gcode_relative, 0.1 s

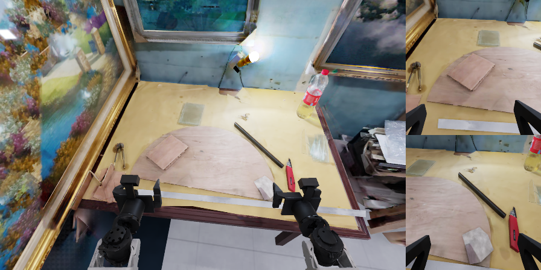R 444 -240 251, 93 1 -37, 1 -100 0, 89. L 451 234 260, 93 -4 -36, -4 -100 2, 90. Base. Camera 157 57 864, 63 -2 -77, -1 -100 2

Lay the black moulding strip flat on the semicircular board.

T2 G91 G1 X0.0 Y0.0 Z0.0 A0.0 B0.0 C0.0 S89.3
M100 (base) 3.1 2.5 0.5
